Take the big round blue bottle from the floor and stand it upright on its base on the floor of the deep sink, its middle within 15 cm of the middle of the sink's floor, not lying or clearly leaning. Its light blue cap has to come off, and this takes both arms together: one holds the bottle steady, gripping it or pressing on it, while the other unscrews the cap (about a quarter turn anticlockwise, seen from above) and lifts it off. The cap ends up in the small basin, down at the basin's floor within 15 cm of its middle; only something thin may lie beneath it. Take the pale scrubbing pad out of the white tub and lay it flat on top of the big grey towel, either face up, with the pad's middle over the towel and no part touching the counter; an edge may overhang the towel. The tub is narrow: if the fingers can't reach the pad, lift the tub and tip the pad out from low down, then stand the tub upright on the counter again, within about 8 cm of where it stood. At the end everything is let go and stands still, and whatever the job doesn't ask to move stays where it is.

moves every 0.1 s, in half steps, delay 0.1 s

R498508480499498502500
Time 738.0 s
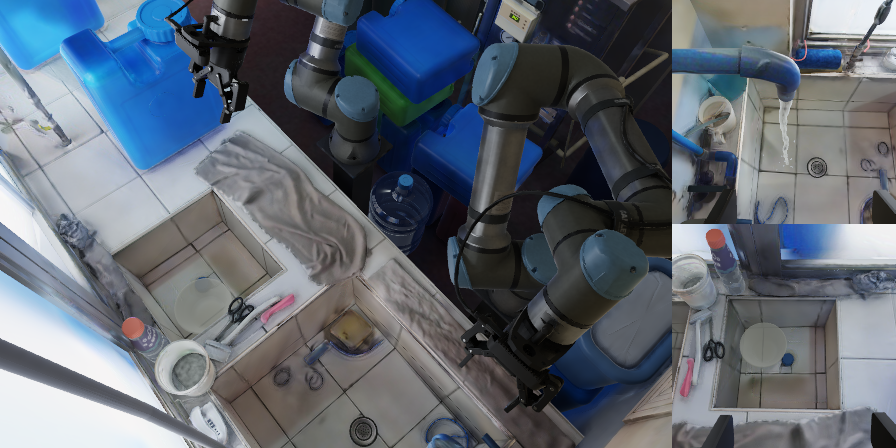C563 R438716419465587465431501573087 L561715284465587466433502574087

R500518460497496503500
R498534425493494505491
R498542404492492506491
R496554375489490509484
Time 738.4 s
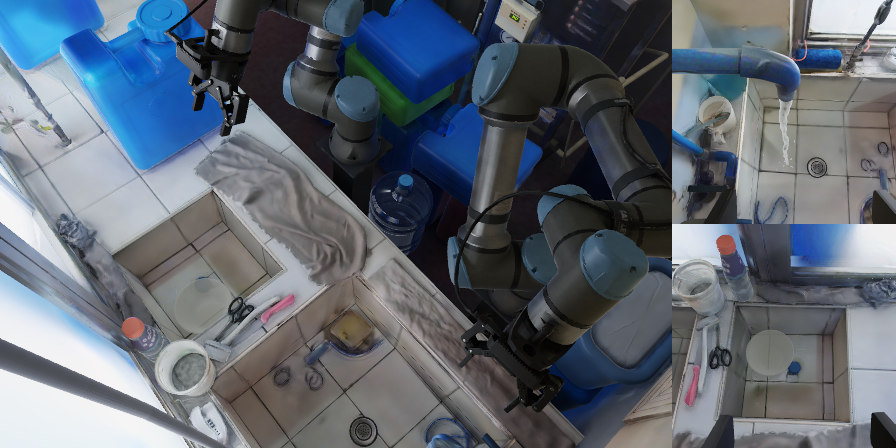C563 R438721408464585461429502570078 L561715284465587466433502574087

R496560363489490509492
R499564354488488511485
R497564356489488509491
R497564356488488511484
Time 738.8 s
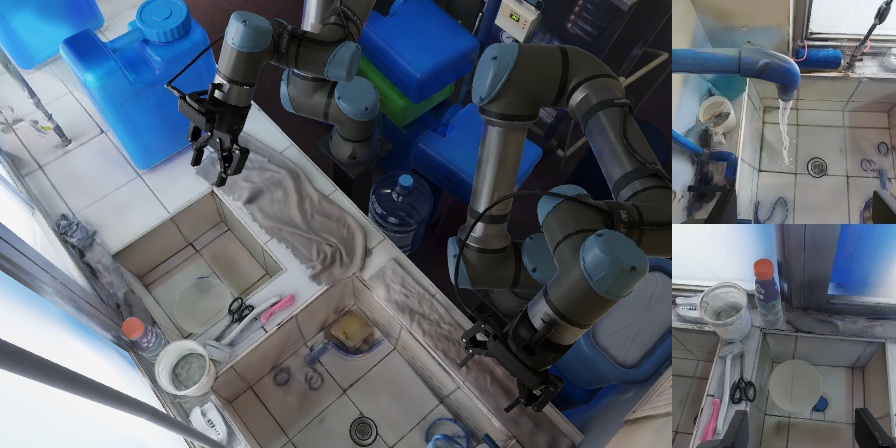C563 R437732382461579452424502565063 L561715284465587466433502574087

R497564356488488511492
R497564356488488511485
R497564356491488511492
R496568357489488509483
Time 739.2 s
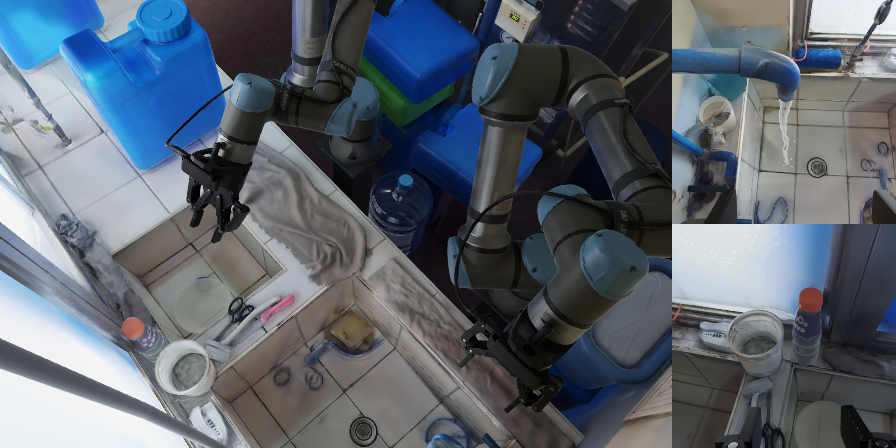C563 R436744355460573444419501559047 L561715284465587466433502574087

R497568356488488511490
R495576361488488511486
R495580364488488511494
R492592374489488509495
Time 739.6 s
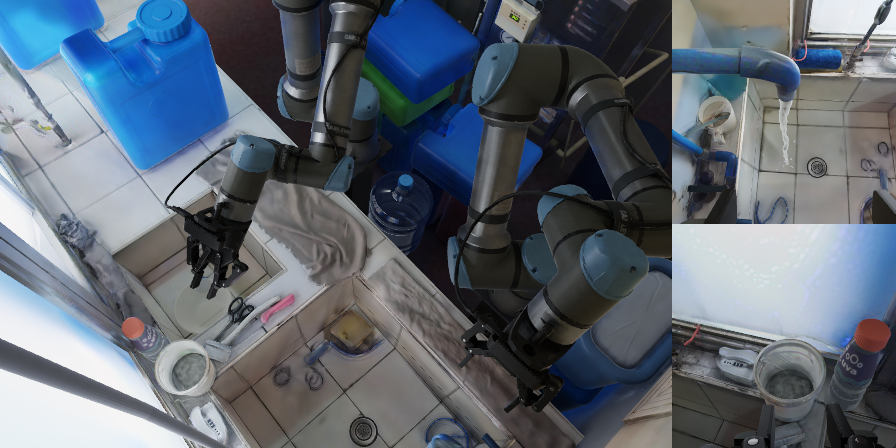C563 R436757330460565436415500553033 L561715284465587466433502574087

R491600382489490507500
R490598402490492505500
R491590416492492503500
R493566441495494503500
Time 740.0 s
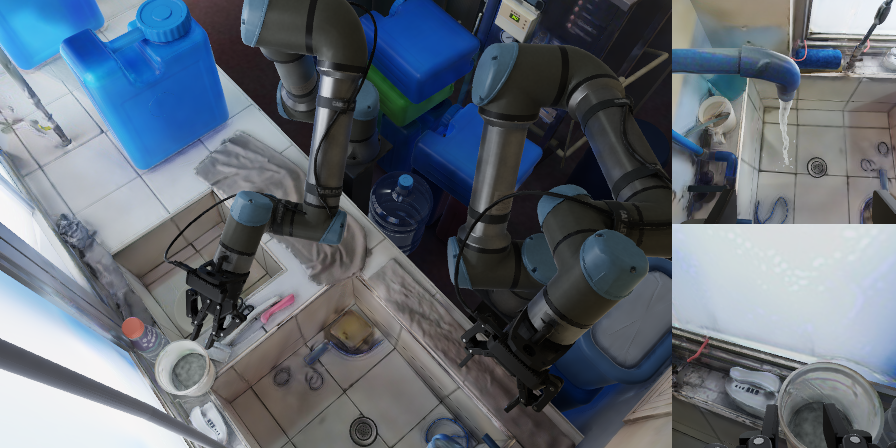C563 R434774310462559429412500547032 L561715284465587466433502574087

R494548458497496503500
R496522480
R498510493
hold
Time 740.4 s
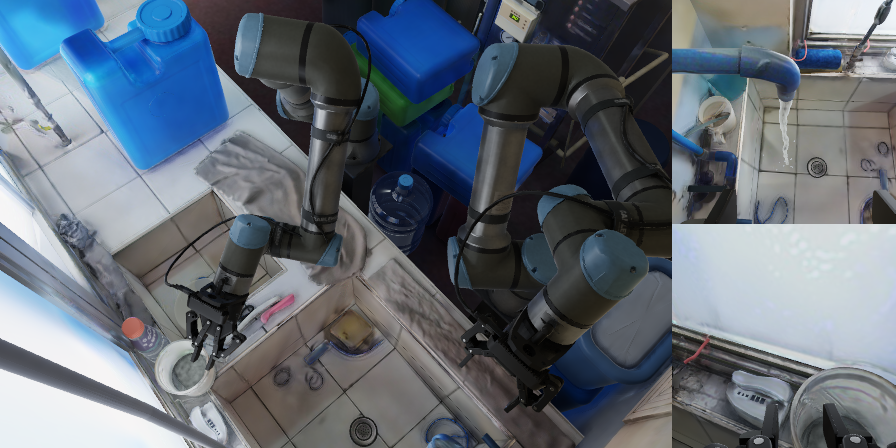C563 R433780305462558428411500546032 L561715284465587466433502574087

hold
R498520490
R497540482497500500500
R492550475
R491546477
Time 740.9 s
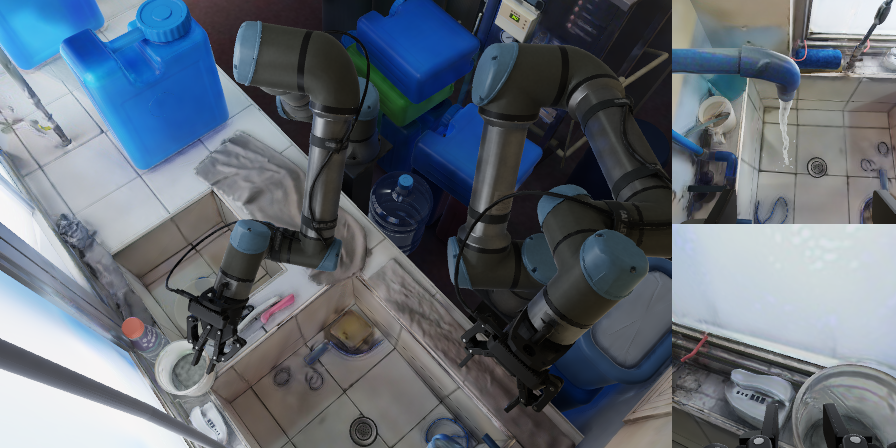C563 R433786303462557427411500546032 L561715284465587466433502574087

R490540475
R488538477
R488534480
R489532482
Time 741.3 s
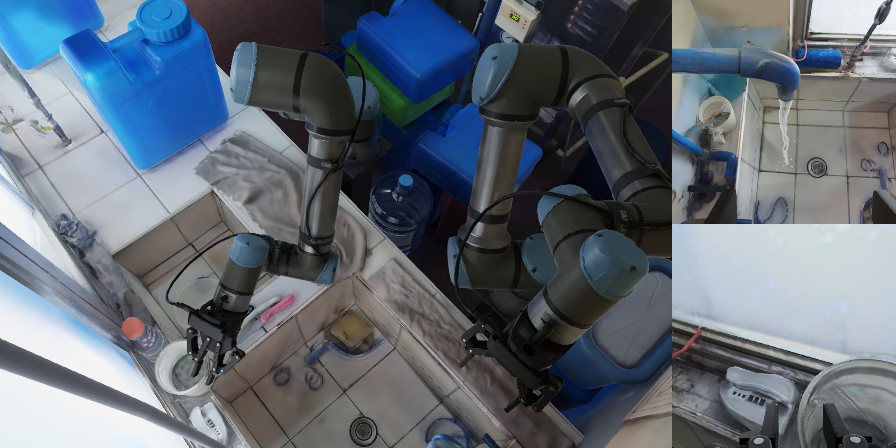C563 R431792298462557427411500546032 L561715284465587466433502574087

R493520489500500500468
R497508495500500500468
R499500502500500500469
R499500502500500500485
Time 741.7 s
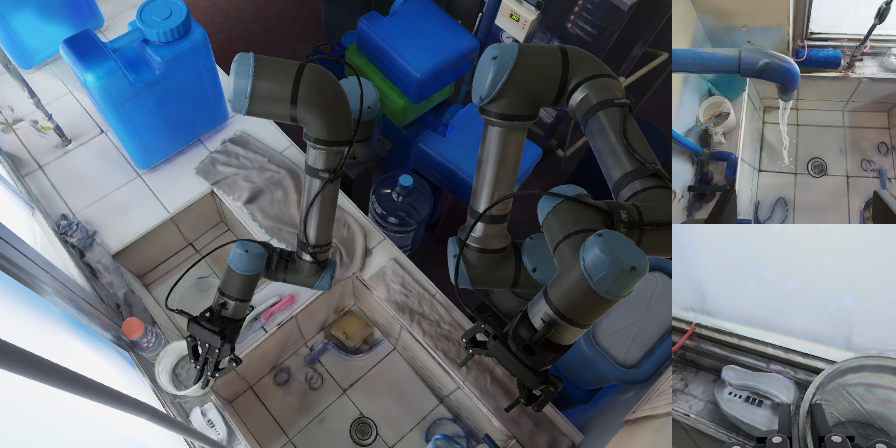C563 R430795297462557427411500546010 L561715284465587466433502574087

R499500502500500500490
R500500500500500500490
R500500500500500500490
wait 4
R500488500
R500478500
R500454500
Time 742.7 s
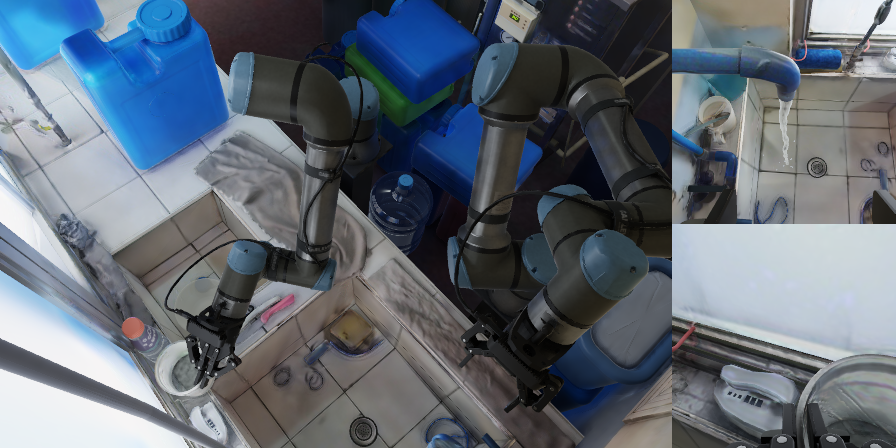C563 R430794297462557427411500546011 L561715284465587466433502574087

R498438499
R498436499
R498448499
R500470500
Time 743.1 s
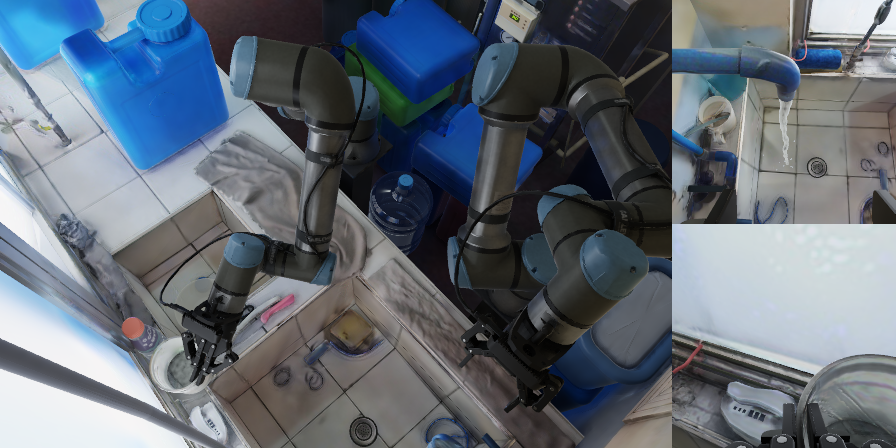C563 R430785297462558427411500546011 L561715284465587466433502574087

R500484497
R500494497
R500496497
hold
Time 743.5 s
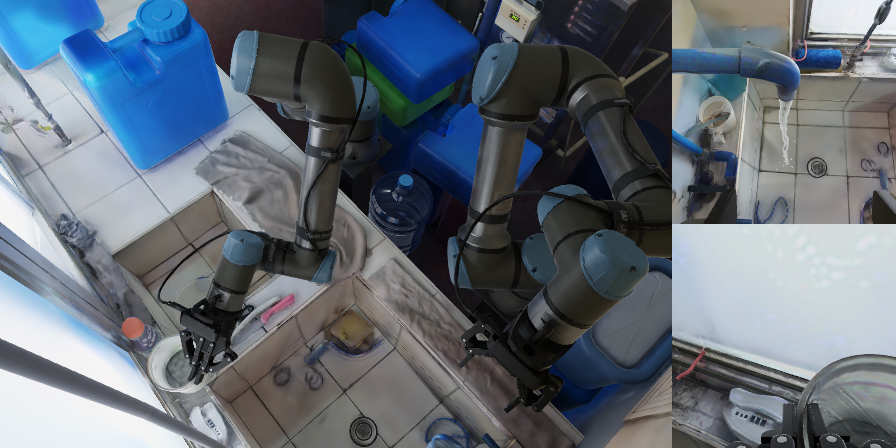C563 R430783297462557427411500546011 L561715284465587466433502574087

hold
R514492517503500497490
R528488535505498491490
R556478567510498482490
R573474584512496476490
R592466608516496472490
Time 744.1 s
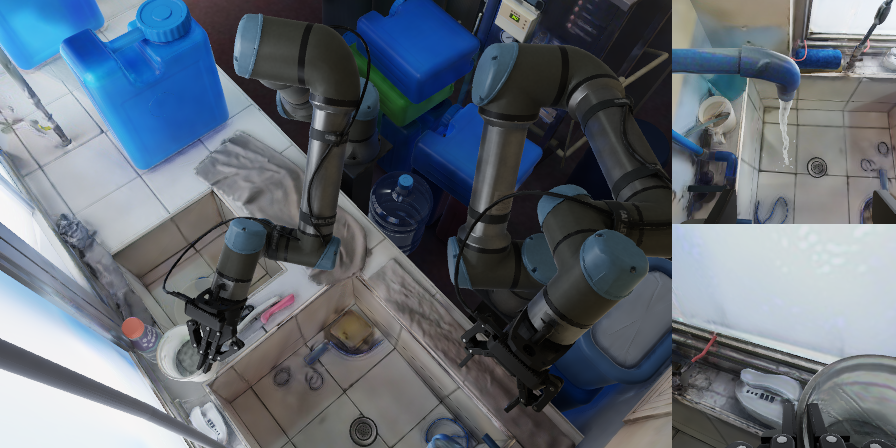C563 R438780307469564430411506545011 L561715284465587466433502574087

R599464619516496469490
R601464628519494466490
R595468632517490465490
R587478638520480462490
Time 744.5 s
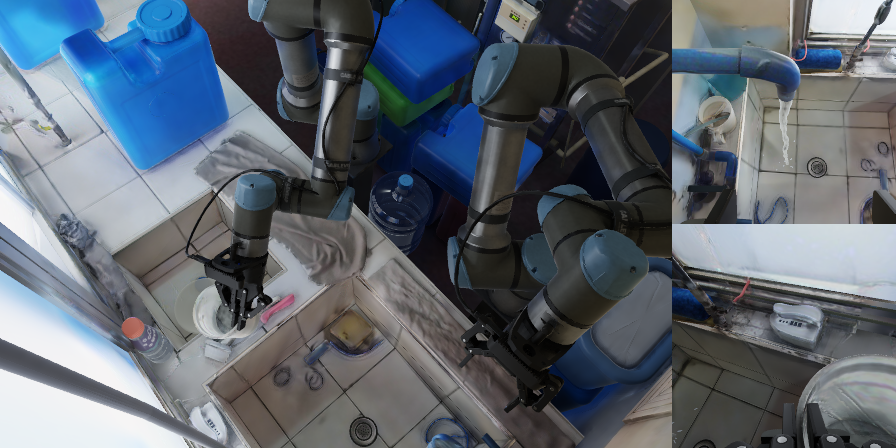C563 R456774330487577437412519543011 L561715284465587466433502574087

R578484646520474459490
R564494652518464455490
R555502657516460453490
R546508661516454451490
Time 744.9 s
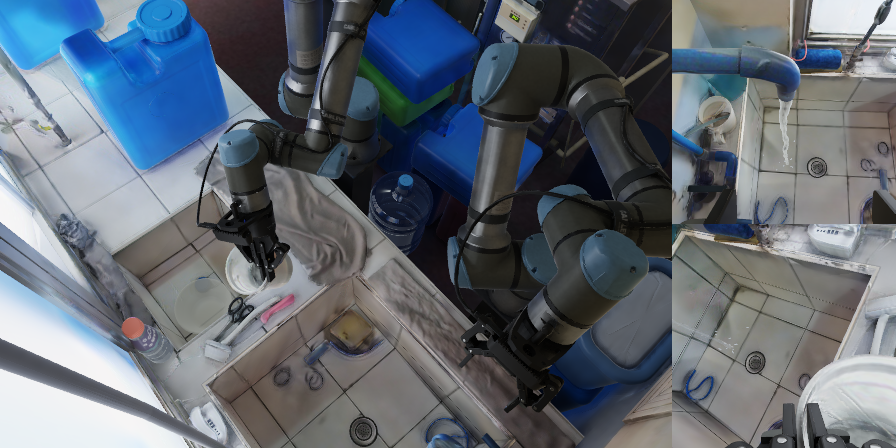C563 R469772358521583448413540528010 L561715284465587466433502574087

R546508661517452449490
R542510657519452447490
R540510653520454449490
R536518636526456448490
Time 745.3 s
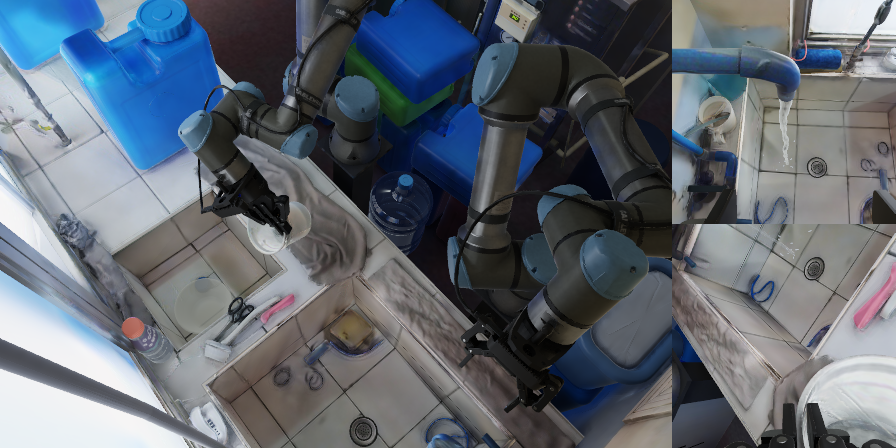C563 R478774387560574471424565509010 L561715284465587466433502574087

R532526622531460448490
R526534599539464449490
R521538589544466451490
R518538571546468458490
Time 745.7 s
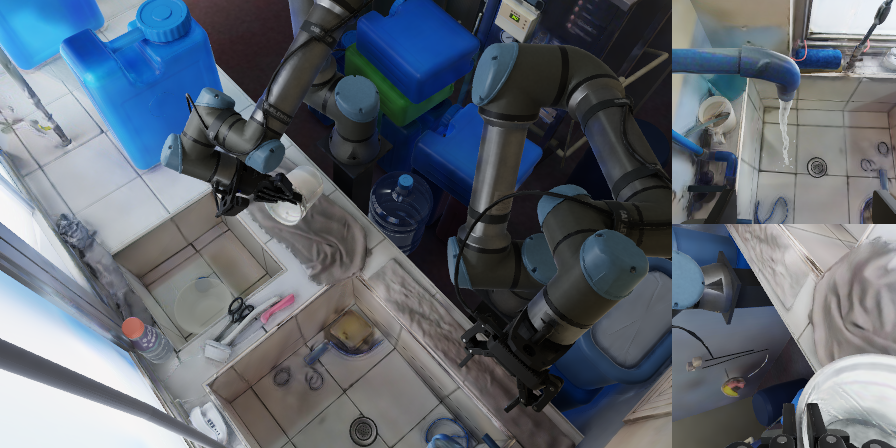C563 R483780407585553504447584511010 L561715284465587466433502574087

R515536563545472462490
R511530536545478475490
R507524516546484487490
R505520497547486498490
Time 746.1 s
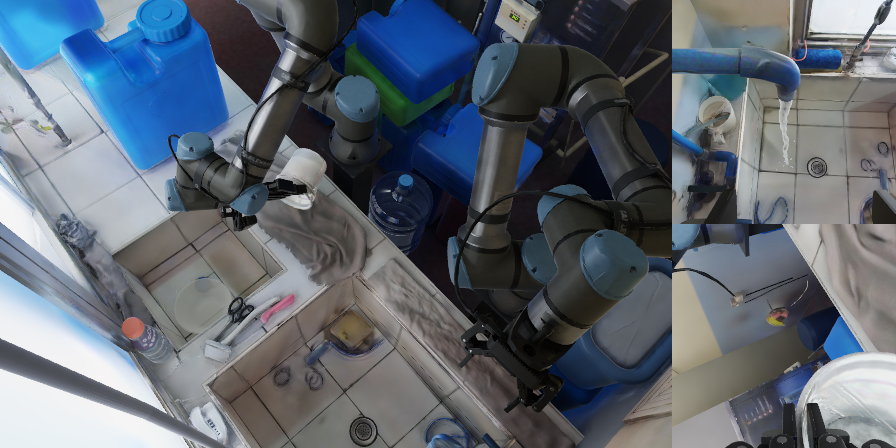C563 R485785415590532529460587529010 L561715284465587466433502574087

R505518494546486502490
R505516491546486502490
R505516491546488502490
R503516490546488502490
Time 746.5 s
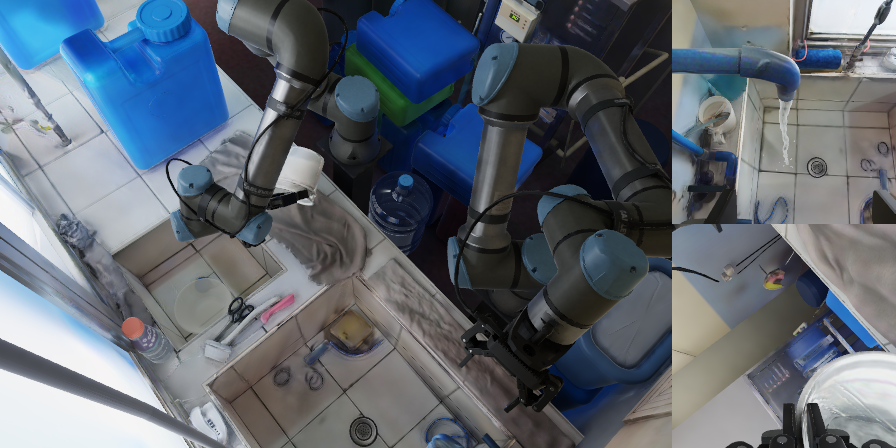C563 R486788414587523545455575549010 L561715284465587466433502574087

R503518490546488502490
R503516490546486502490
R503518490547486501490
R502514491538488501490
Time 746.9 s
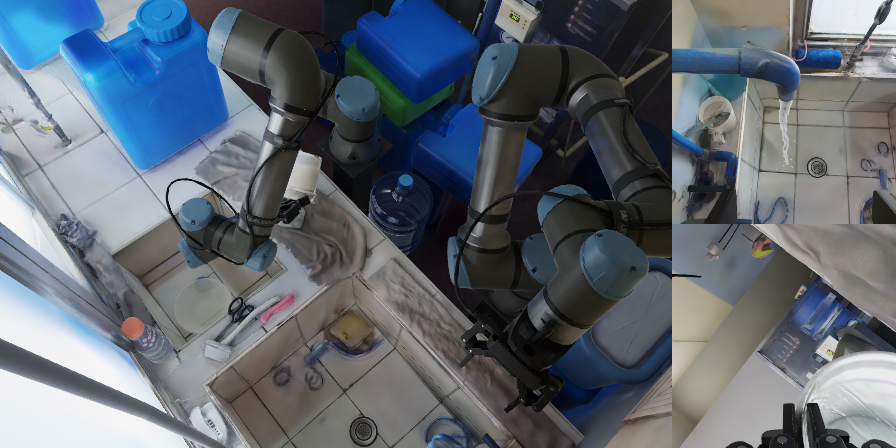C563 R486791412582510556450558564010 L561715284465587466433502574087

R502512494533492502490
R503504497517496502490
R501502498508498499490
hold
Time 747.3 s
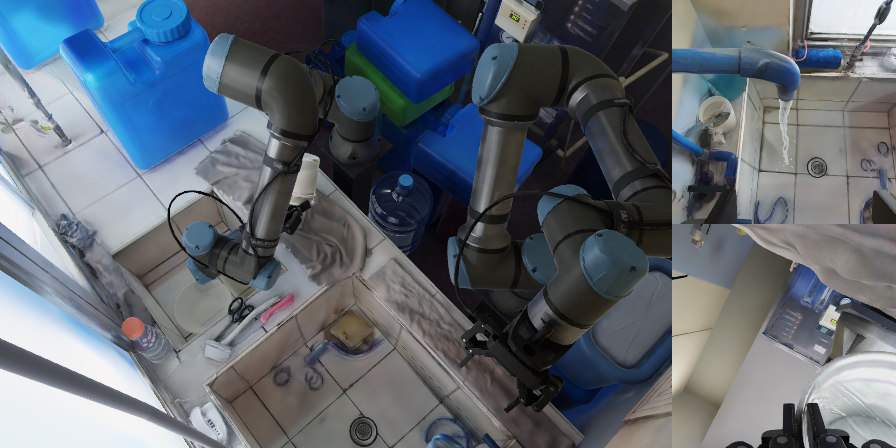C563 R486792411580502560447549569010 L561715284465587466433502574087

hold
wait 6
R500494503490504499490
R498486506479508500490
R497472510459516499490
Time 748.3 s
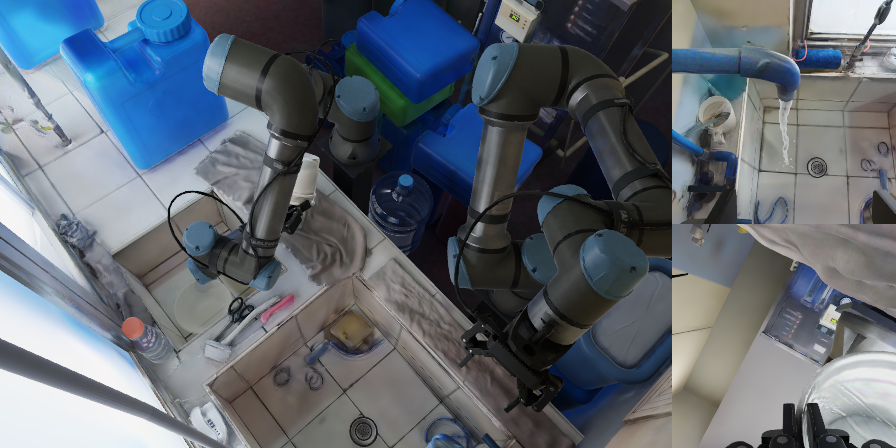C563 R487792412581504558448552568010 L561715284465587466433502574087

R494462510447520497490
R494454513436524495490
R494452513433526495490
R493454505432526502490
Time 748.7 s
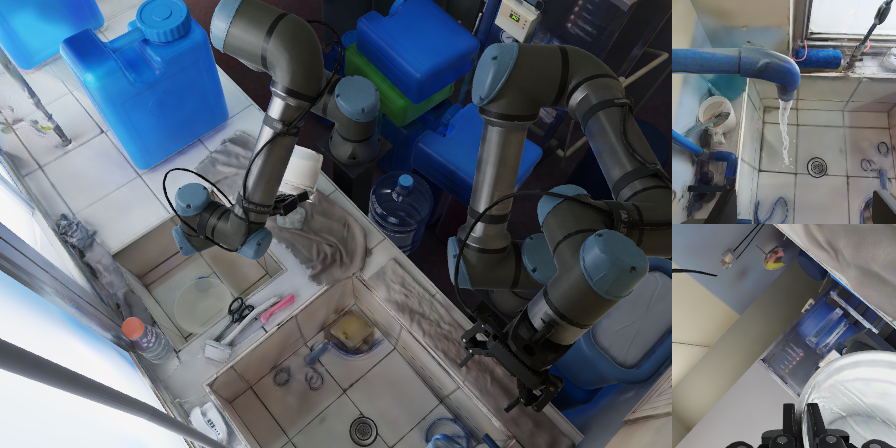C563 R486784414589521542459576550010 L561715284465587466433502574087

R491458495433526508490
R488468471438524523490
R487476454442524534490
R485480440447526544490
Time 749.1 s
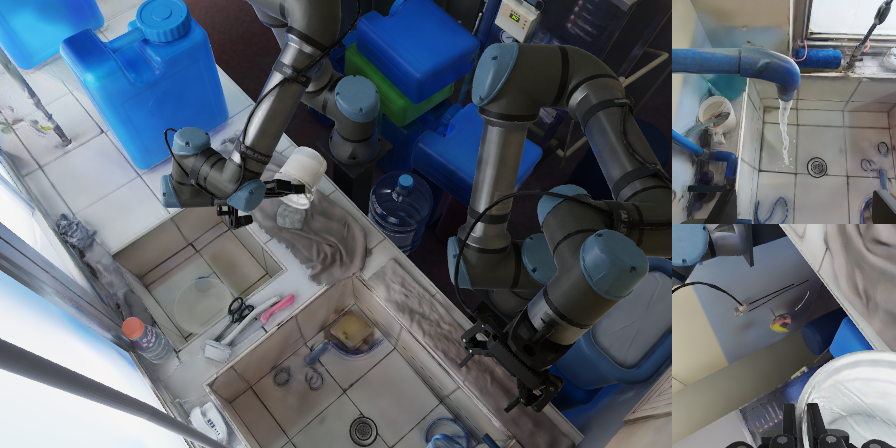C563 R484778410589543515454586524010 L561715284465587466433502574087

R484480439448526545490
R480482425451528548490
R476482411456530549490
R470484385464536551490
